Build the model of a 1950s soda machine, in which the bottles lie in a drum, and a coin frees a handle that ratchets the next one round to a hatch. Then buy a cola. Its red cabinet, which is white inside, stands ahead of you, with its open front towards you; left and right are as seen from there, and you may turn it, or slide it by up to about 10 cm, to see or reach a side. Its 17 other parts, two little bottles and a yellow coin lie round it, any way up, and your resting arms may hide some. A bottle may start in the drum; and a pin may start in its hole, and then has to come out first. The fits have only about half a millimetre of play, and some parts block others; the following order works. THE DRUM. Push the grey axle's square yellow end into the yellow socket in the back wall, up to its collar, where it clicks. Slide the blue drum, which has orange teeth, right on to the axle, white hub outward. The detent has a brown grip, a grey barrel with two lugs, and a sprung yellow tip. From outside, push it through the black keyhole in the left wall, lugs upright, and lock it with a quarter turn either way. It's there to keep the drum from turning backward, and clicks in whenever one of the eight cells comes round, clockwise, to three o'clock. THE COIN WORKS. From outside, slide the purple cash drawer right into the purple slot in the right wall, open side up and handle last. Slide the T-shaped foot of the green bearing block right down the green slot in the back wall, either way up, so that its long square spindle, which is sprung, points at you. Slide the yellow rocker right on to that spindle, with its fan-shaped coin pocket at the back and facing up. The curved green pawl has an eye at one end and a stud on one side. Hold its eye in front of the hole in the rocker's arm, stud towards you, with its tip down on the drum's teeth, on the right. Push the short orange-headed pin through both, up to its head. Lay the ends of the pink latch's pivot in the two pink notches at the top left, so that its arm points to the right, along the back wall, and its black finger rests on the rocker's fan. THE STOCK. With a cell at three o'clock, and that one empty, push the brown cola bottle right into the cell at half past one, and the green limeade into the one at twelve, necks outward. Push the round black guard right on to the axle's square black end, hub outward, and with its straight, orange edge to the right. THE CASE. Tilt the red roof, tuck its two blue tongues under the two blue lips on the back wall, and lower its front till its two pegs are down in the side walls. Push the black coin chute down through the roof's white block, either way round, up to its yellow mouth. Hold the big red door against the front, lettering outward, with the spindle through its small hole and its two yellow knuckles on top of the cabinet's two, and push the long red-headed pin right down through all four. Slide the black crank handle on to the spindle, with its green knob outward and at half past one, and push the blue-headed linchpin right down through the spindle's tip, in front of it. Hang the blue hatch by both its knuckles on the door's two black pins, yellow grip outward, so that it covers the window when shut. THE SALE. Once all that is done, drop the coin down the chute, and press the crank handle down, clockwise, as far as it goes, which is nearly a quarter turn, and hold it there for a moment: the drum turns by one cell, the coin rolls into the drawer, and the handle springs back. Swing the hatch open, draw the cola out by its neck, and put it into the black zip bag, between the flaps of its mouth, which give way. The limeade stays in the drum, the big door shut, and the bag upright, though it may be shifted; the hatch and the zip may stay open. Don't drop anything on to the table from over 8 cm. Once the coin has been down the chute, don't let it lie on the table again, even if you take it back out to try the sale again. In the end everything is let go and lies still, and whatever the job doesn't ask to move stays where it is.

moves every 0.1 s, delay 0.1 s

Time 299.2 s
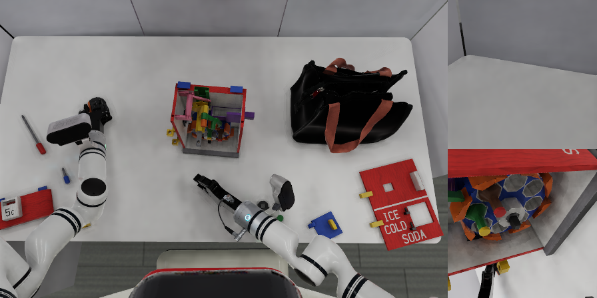C575 R483703285430545555527588462023e577638211 L408712340474550582595499531034e415634236

L502500503500501501465e500497507
L502499502500501501465e498497505
L500499502500500500478
L499499501500500500481
L500500500500500500481
